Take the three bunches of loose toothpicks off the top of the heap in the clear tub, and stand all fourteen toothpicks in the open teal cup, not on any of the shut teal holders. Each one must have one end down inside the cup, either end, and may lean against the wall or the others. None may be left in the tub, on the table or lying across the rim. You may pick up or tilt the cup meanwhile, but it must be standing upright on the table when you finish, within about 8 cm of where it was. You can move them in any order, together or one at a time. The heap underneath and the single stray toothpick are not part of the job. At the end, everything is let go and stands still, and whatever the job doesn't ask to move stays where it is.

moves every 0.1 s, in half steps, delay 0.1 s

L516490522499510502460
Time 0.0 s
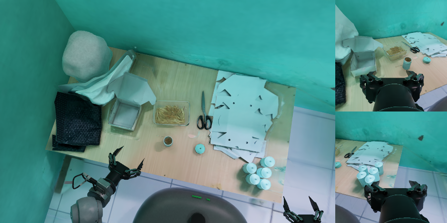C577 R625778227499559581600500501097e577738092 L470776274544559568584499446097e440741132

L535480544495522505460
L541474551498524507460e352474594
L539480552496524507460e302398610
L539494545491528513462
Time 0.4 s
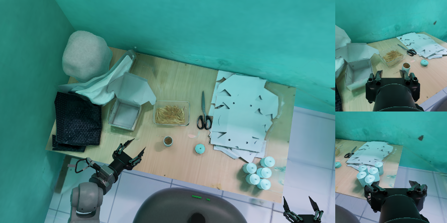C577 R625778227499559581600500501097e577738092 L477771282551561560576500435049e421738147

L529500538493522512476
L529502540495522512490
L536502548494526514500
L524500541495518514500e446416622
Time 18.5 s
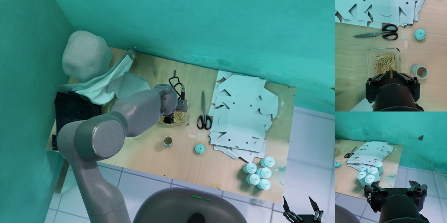C577 R625778227499559581600500501097e577738092 L505792306514599497488499401006e452647266

L502460477499494465500
L504464476501496465500
L502470470499496465500
L502474470498494463500e401536450
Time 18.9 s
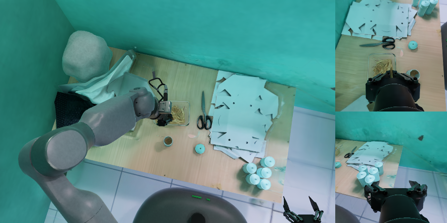C577 R625778227499559581600500501097e577738092 L507783302539592498492501400006e432648258

L502480468498494463500e403546450
L503482464499494465500
L503484464499496465500
L503488464498496463500
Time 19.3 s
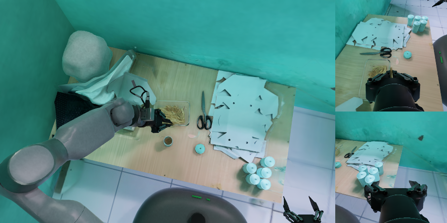C577 R625778227499559581600500501097e577738092 L508778296562579499496502400006e414656248

L501494465499494465500
L500496463499494467500
L500498477499496480500e467540470
L499500482499498482500
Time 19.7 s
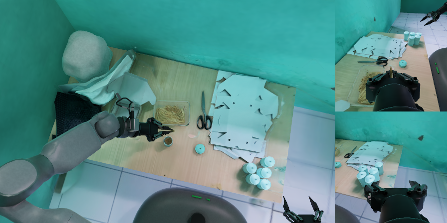C577 R625778227499559581600500501097e577738092 L509776289579562501501502400006e403666239

L504494484502498479500
L497502482499496482500
L497500490499498488500
L498500494501498487500
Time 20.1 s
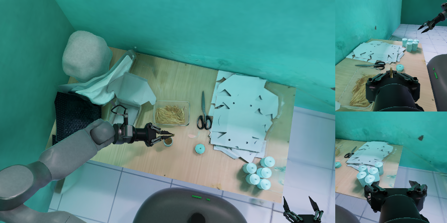C577 R625778227499559581600500501097e577738092 L509775285586551502502501400006e399672236

L500498494502498485500
L497502490498496486500
L498500494501496487500
L498498494501498487500
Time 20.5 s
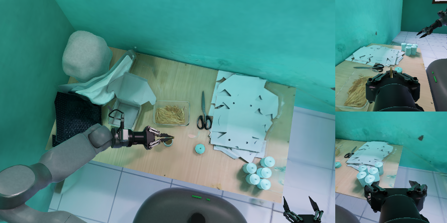C577 R625778227499559581600500501097e577738092 L509775283591542504504501400006e398675235

L499498496500498492500e494518491
Le493514489
hold
hold
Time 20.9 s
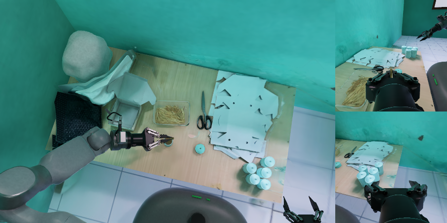C577 R625778227499559581600500501097e577738092 L509775282593538505505500400006e398678235

hold
hold
L496518501
L492534500
L488538503
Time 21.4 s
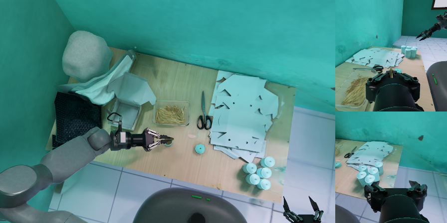C577 R625778227499559581600500501097e577738092 L509777282593537505505500400006e398678236

L491530505e502522508
L493524504e498524499
L495512505
L497510505
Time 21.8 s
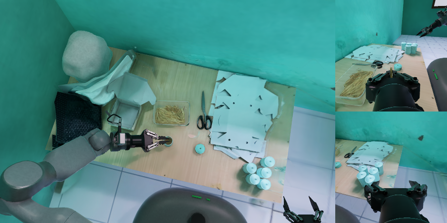C577 R625778227499559581600500501097e577738092 L507783282592538505505500400006e400681238

L497510503
L497512503e496516495
L497510505e494520491
L497510505
